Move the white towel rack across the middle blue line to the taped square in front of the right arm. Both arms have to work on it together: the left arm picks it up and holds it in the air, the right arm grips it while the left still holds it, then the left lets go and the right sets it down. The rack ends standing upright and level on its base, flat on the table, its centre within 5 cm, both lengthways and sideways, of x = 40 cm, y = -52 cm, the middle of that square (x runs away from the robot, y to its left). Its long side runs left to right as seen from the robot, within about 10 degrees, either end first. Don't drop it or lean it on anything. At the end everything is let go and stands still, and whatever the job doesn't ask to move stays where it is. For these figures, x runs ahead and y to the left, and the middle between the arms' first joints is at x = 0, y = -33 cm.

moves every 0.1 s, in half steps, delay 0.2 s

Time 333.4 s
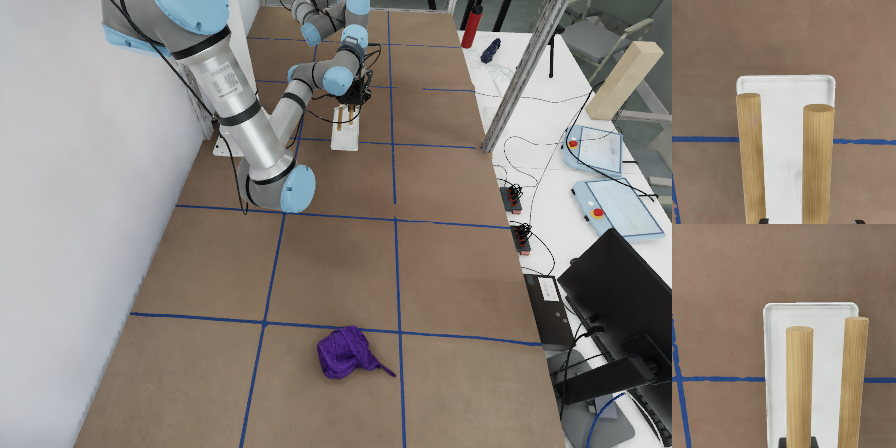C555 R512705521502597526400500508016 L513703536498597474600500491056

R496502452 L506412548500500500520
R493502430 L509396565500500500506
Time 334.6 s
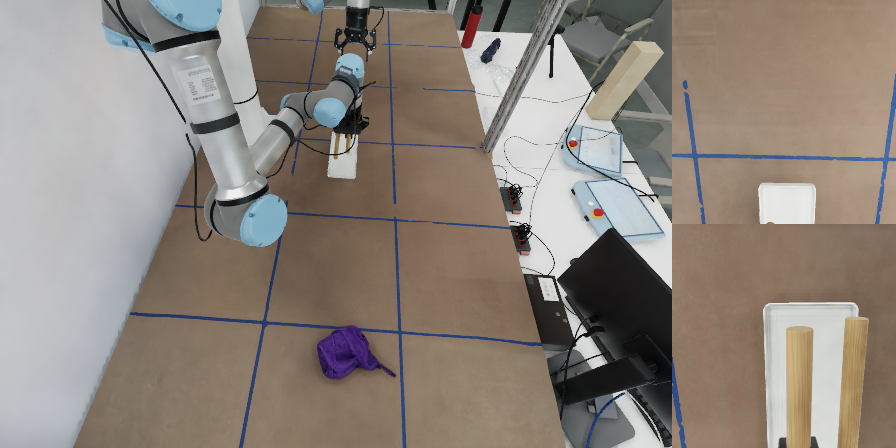C555 R508709487503597524400501509016 L515680556498596474600500491087

R493558450 L503500504
R496560466
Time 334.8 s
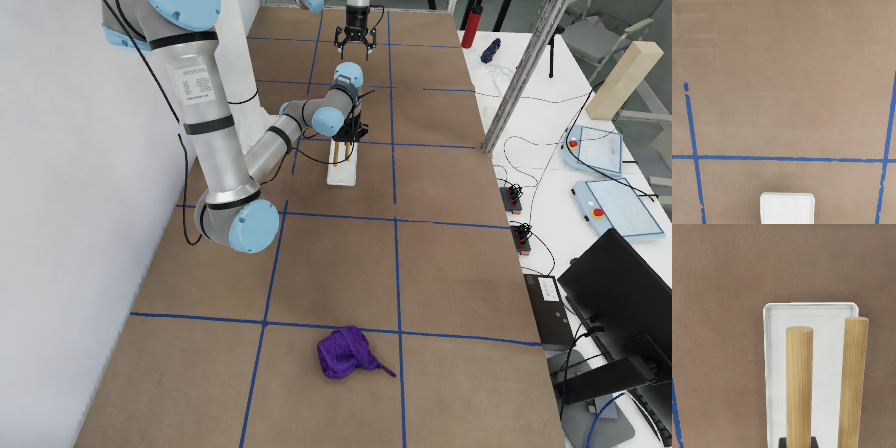C555 R508712481504597524400502509016 L515680557498596474600500491087

R497554480
R497548490
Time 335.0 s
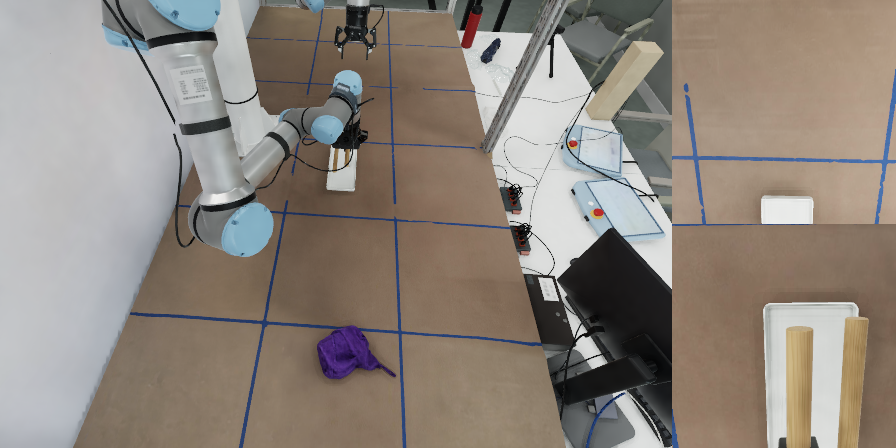C555 R507715478504597525400502509016 L515680557498596474600500491087

R497536496
R498528498
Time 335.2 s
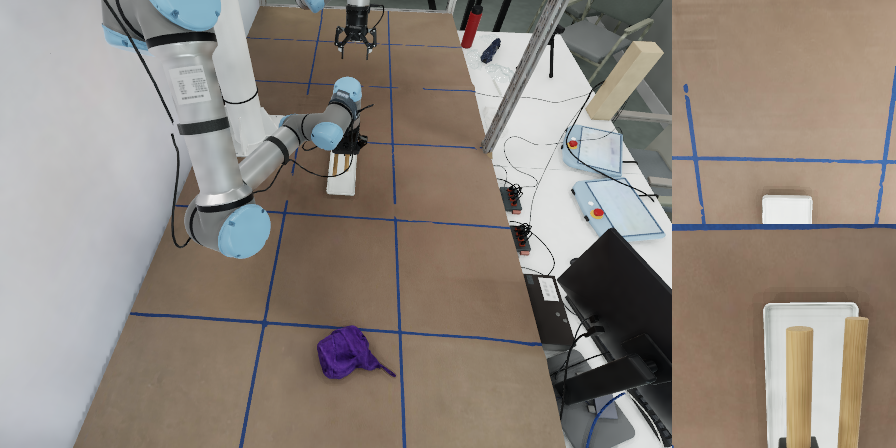C555 R507718476504597525400502509016 L515680557498597474600500491087

R498518500
R498510502
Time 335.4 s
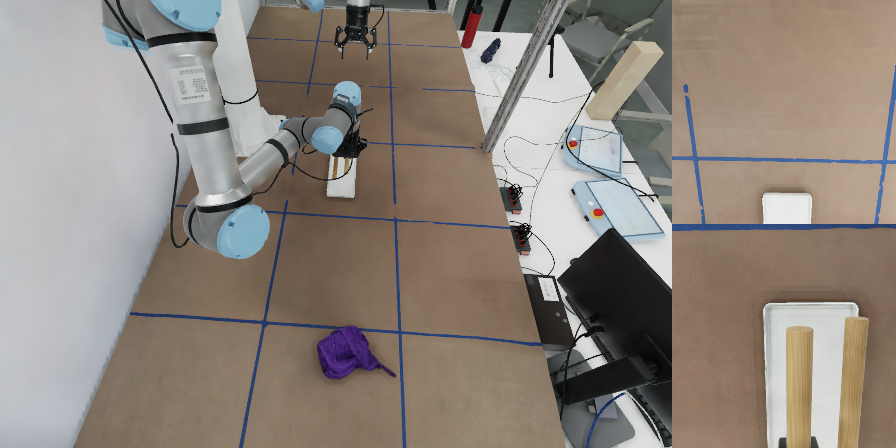C555 R507721476504597525400502509016 L515680557498597474600500491087

R500506502
hold
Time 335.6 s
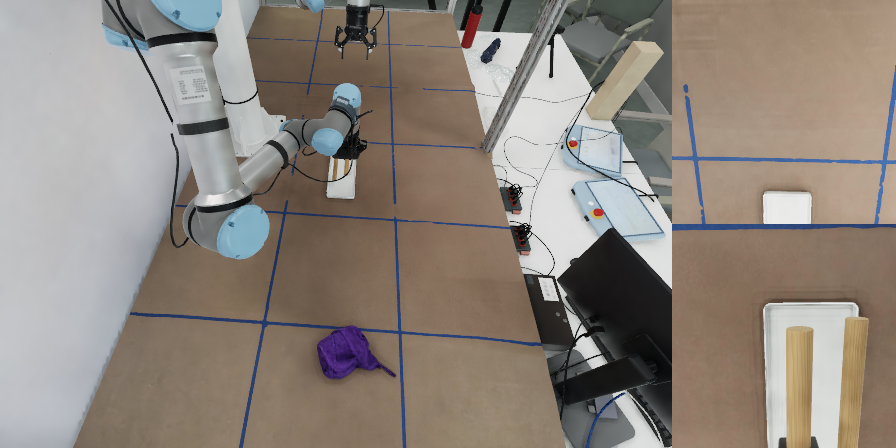C555 R507722475504597525400502509016 L515680557498597474600500491087

hold
hold
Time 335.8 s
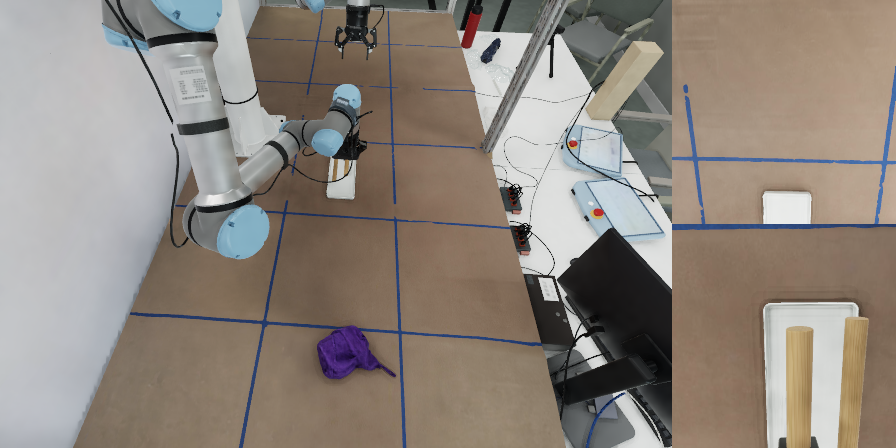C555 R507722475504597525400502509016 L515680557498597474600500491087

hold
hold
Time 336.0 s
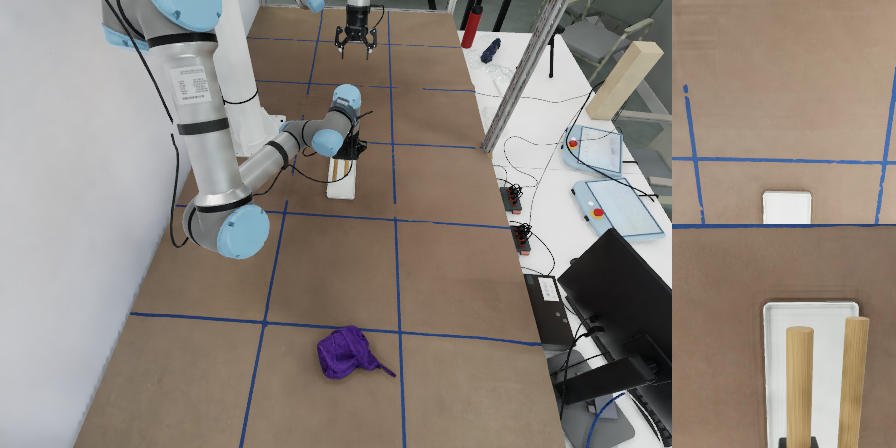C555 R507723476504597525400502509016 L515680557498597474600500491087

R500498500500502500540
R500498500500502500540
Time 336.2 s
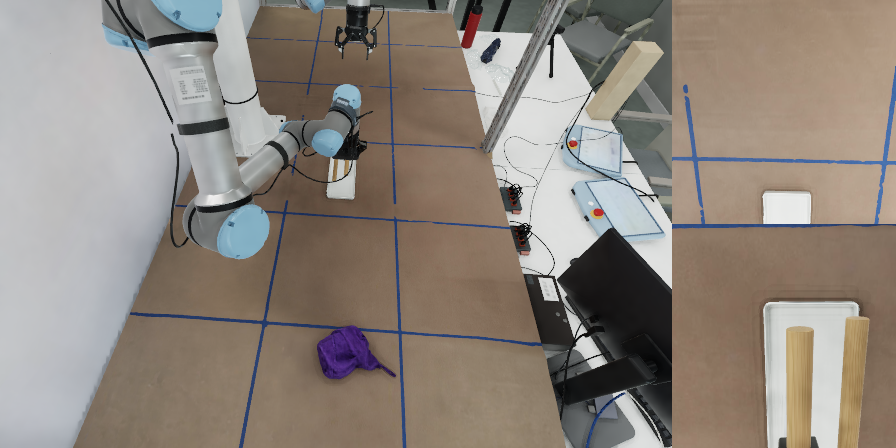C555 R507723476504597525400502509016 L515680557498597474600500491087

R500498500500502500540
R500496500500500500540
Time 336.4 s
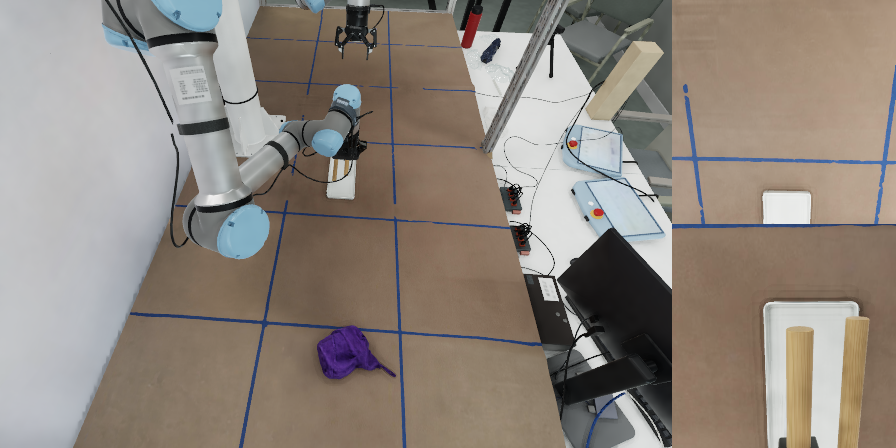C555 R507723476504597525400502509016 L515680557498597474600500491087

R497486496500500500540
R497474494500500500540
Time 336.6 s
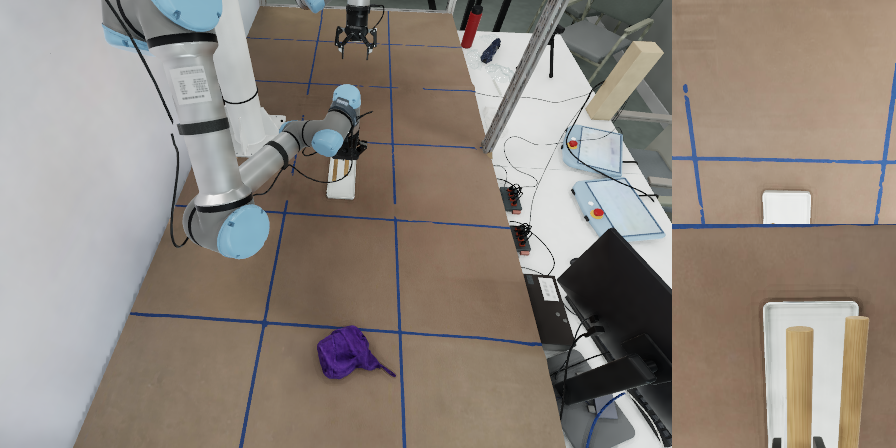C555 R507723476504597525400502510025 L515680557498597474600500491087

R496442486500500500535
R497416478500500500532
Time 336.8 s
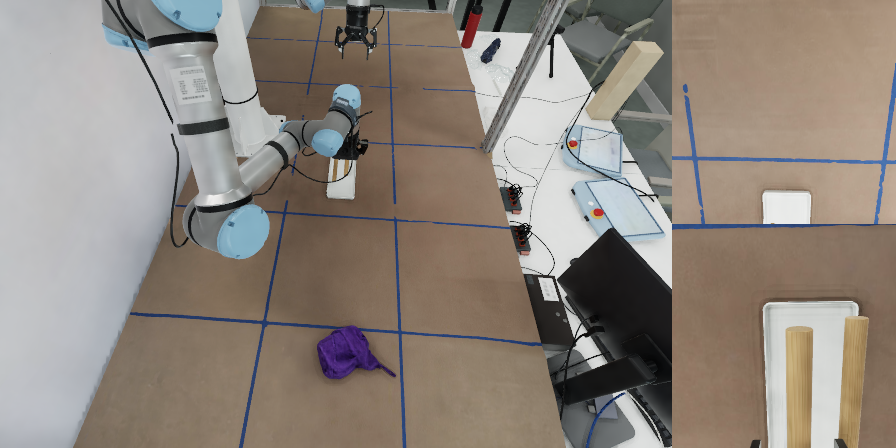C555 R507722476504597525400502510055 L515680557498597474600500491087

R496392472500500500525
R496378468500500500512
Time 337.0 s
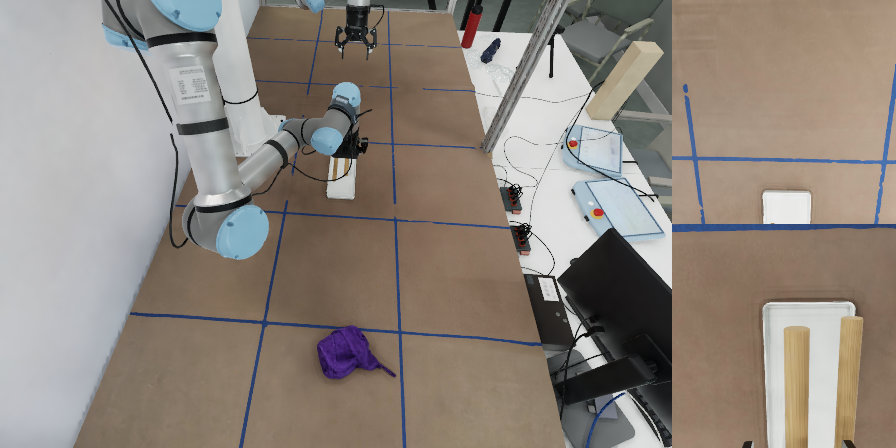C555 R507720475504597525400502510069 L515680557498597474600500491087

R496392472
R497410476
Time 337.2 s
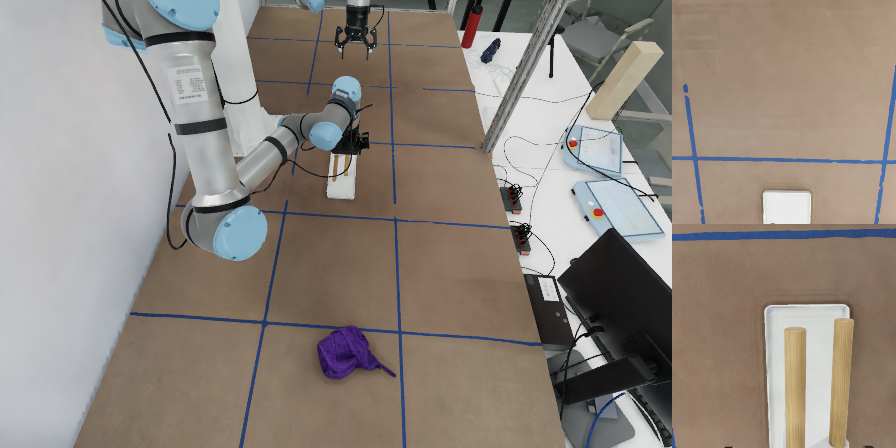C555 R507714474504597525400502510087 L515680557498597474600500491087

R498440484
R499462490
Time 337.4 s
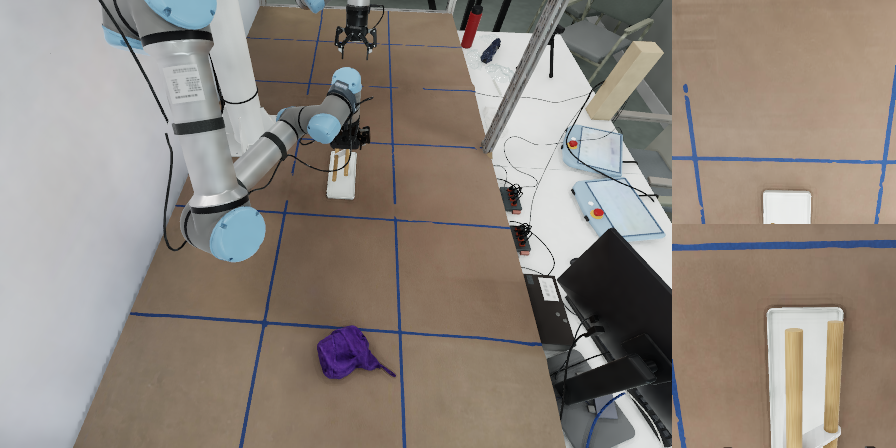C555 R506707472504597525400502510088 L515680557498597474600500491087

R499478494
R499488496
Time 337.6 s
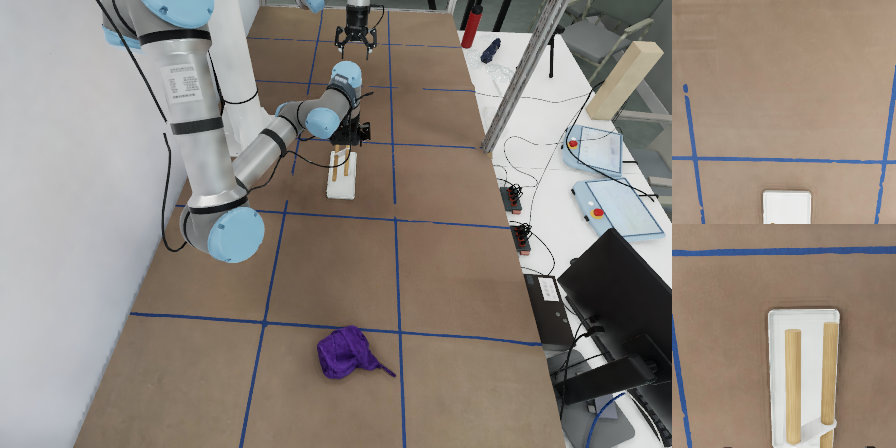C555 R506703471504597525400502510088 L515680557498597474600500491087

R500494498
R500496498
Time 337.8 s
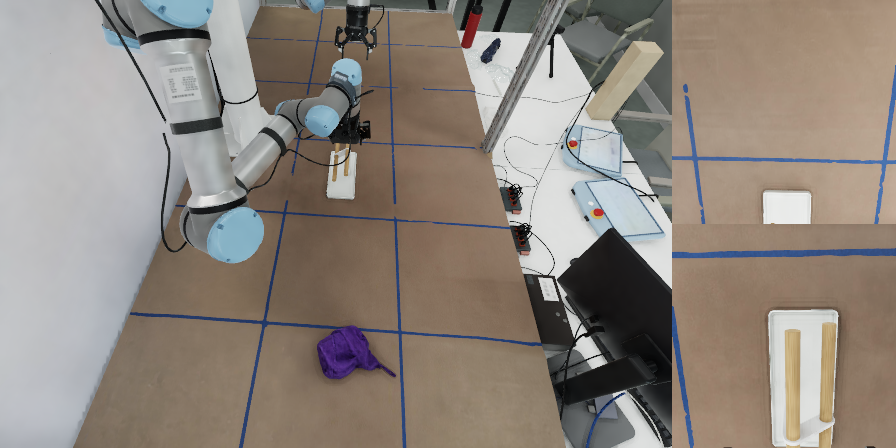C555 R506701471504597525400502510088 L515680557498597474600500491087

hold
hold
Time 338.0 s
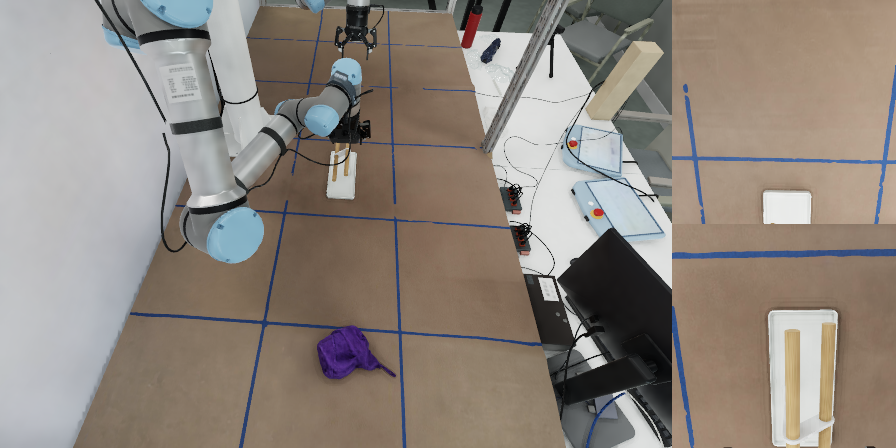C555 R506701470504597525400502510088 L515680557498597474600500491087

hold
hold
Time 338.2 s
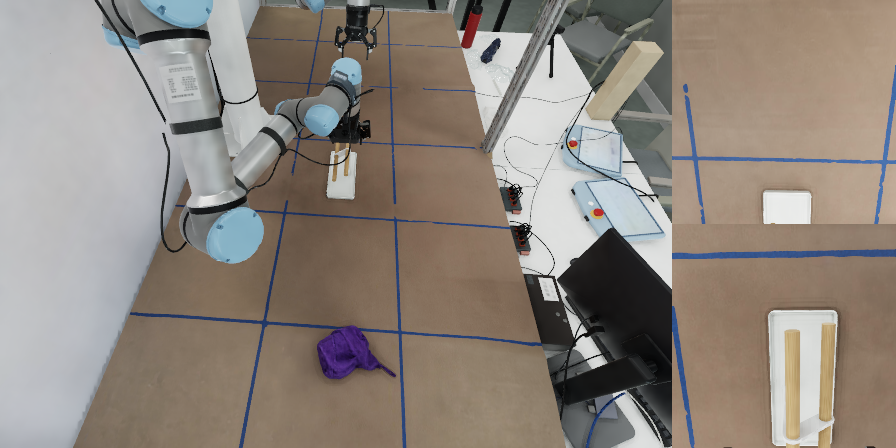C555 R506701470504597525400502510088 L515680557498597474600500491087

hold
hold
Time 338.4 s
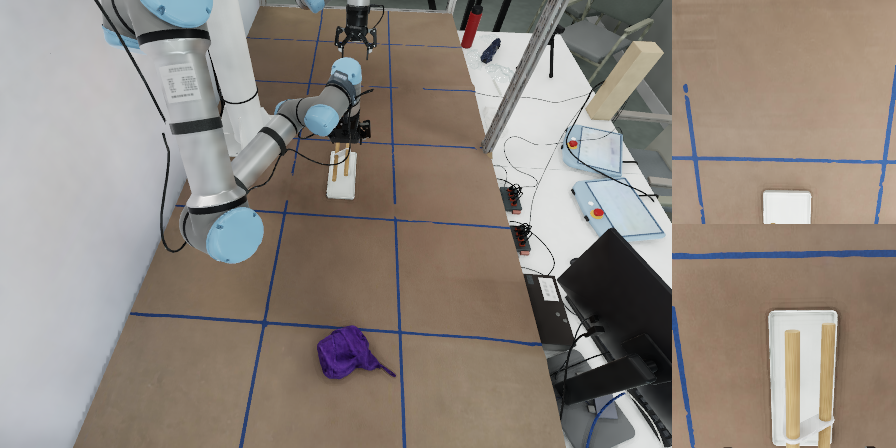C555 R506701470504597525400502510088 L515680557498597474600500491087

hold
hold
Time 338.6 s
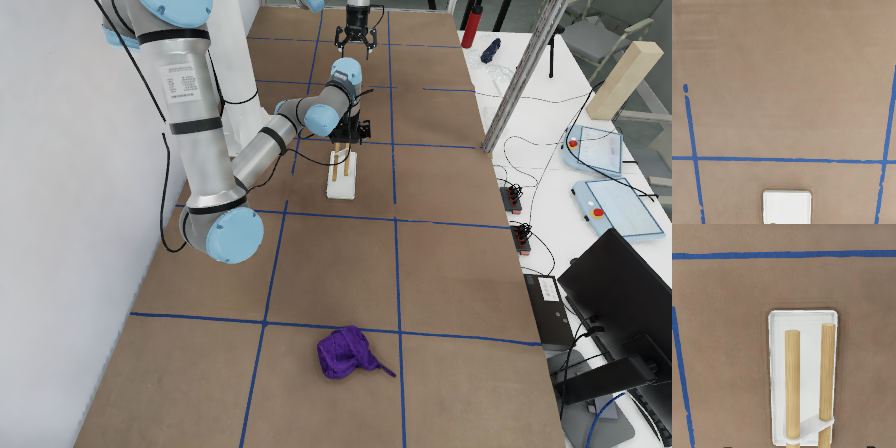C555 R506701470504597525400502510088 L515680557498597474600500491087

hold
hold
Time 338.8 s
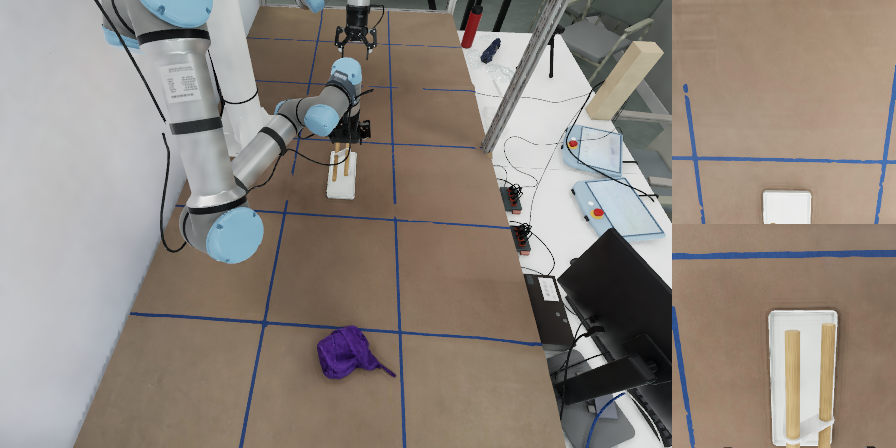C555 R506701470504597525400502510088 L515680557498597474600500491087

hold
hold
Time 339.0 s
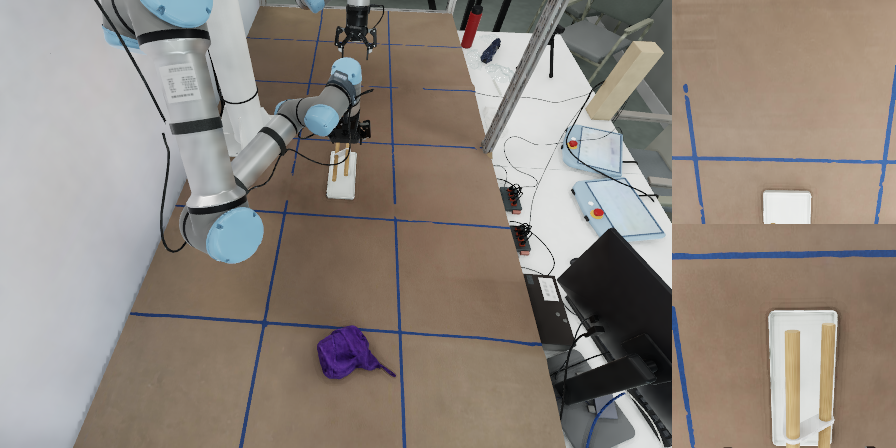C555 R506701470504597525400502510088 L515680557498597474600500491087

hold
hold
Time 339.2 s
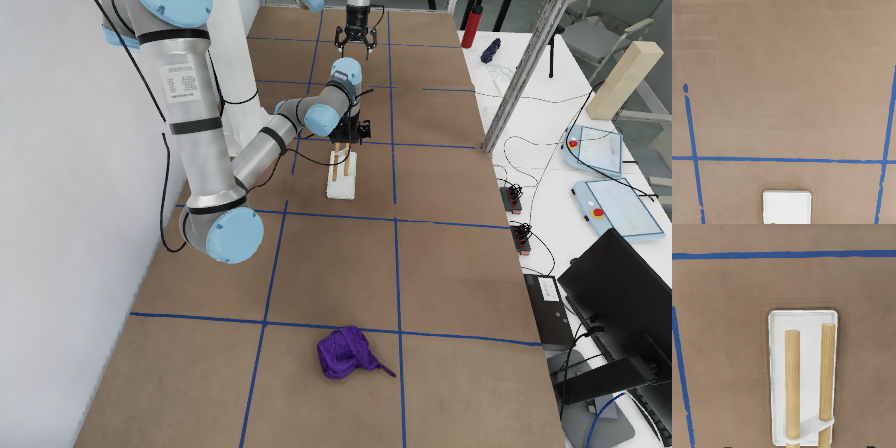C555 R506701470504597525400502510088 L515680557498597474600500491087

done
